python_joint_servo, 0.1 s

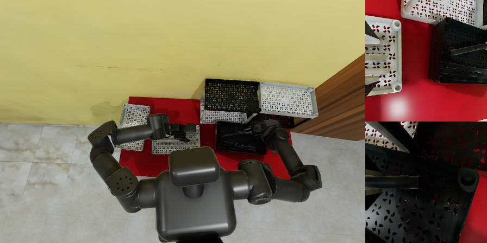R joints 20 -57 -3 -98 -159 7 -64, 312 -418 86, 11 27 -96, -98 -10 -15, 17. L joints -64 41 -89 -125 43 55 -21, 293 -20 175, -5 -52 -85, -99 10 0, 45. Camera 25 26 1290, 31 -2 -95, -9 -100 -1
right.servo_j([0.354, -0.990, -0.047, -1.707, -2.767, 0.121, -1.124])
right.gripper.move(0.017)
left.servo_j([-1.114, 0.711, -1.550, -2.176, 0.745, 0.958, -0.362])
left.gripper.move(0.045)

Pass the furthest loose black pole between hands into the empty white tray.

right.servo_j([0.379, -0.984, -0.093, -1.743, -2.771, 0.108, -1.150])
right.gripper.move(0.000)
left.gripper.move(0.046)
